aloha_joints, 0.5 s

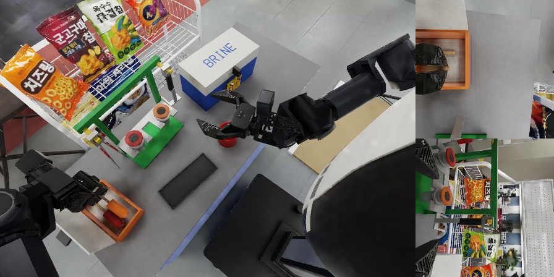R joints -12 -43 65 -118 -31 -6 -53, 436 -55 175, 97 21 -12, 21 -98 0, 94. L joints -55 42 -48 -62 114 71 55, 517 319 58, 15 0 -99, 7 -100 1, 7. Camera 197 207 704, 26 -33 -91, -79 -62 0
[-0.964, 0.724, -0.831, -1.082, 1.987, 1.231, 0.963, 0.07, -0.202, -0.752, 1.142, -2.053, -0.533, -0.106, -0.930, 1.00]

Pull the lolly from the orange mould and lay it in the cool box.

[-0.957, 0.705, -0.854, -1.050, 1.911, 1.212, 0.887, 0.00, -0.202, -0.752, 1.142, -2.053, -0.533, -0.106, -0.930, 1.00]
